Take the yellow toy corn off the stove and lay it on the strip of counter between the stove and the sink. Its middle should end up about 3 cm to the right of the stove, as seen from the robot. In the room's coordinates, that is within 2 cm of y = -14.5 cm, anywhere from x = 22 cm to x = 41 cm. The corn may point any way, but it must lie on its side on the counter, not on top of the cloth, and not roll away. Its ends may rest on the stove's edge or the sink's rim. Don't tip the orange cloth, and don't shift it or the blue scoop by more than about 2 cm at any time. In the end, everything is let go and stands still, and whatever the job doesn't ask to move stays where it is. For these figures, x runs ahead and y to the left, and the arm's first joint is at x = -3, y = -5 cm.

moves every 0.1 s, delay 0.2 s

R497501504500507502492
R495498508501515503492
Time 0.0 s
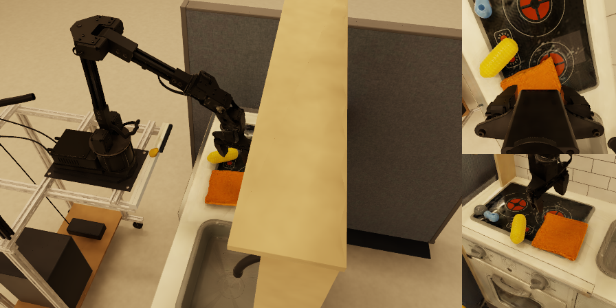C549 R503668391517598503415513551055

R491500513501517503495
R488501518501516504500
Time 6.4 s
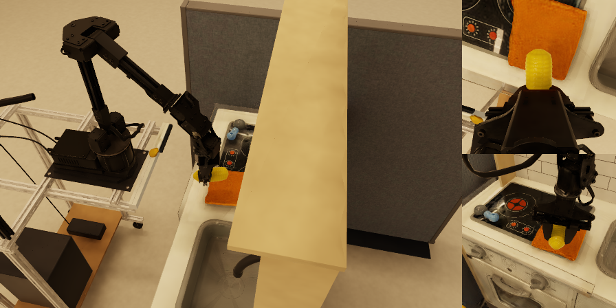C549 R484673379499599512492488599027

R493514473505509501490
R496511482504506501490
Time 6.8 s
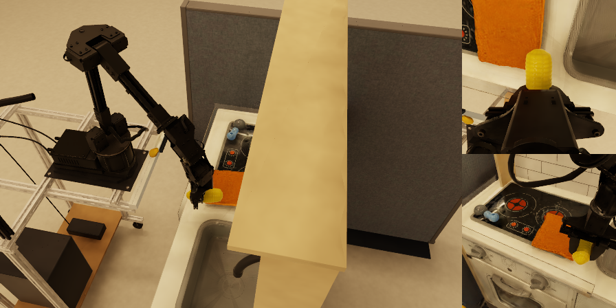C549 R481677369500598517503483598027

R500516499
R499515501
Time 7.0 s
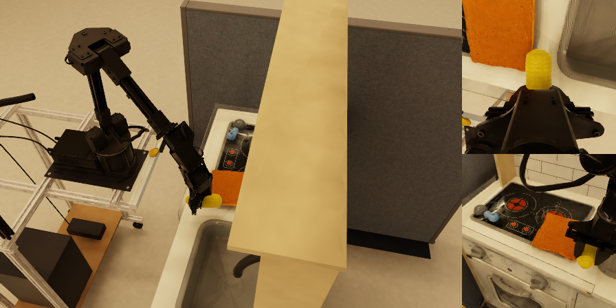C549 R482679367501598517504483598027

R499513500
R499510501
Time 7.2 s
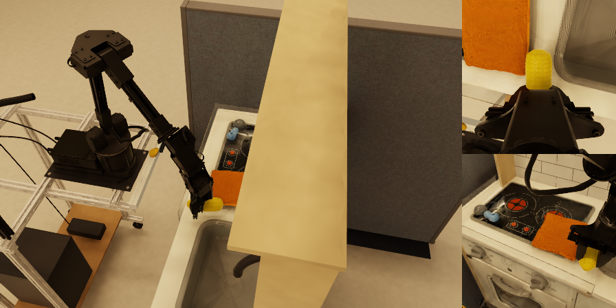C549 R482681367502599517503483598027

R499510502
R499511503
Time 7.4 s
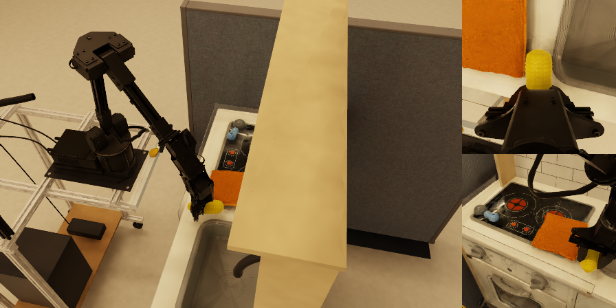C549 R482682366502599517503483598027

R499513504
R499511504
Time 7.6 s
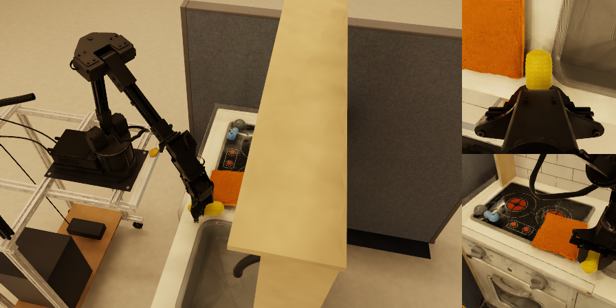C549 R482683366502599517503483599027

R498508504
R498505503
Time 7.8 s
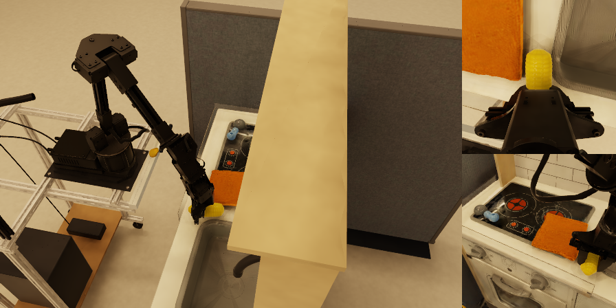C549 R482685366502599517504483598027

R499504503
R499504503
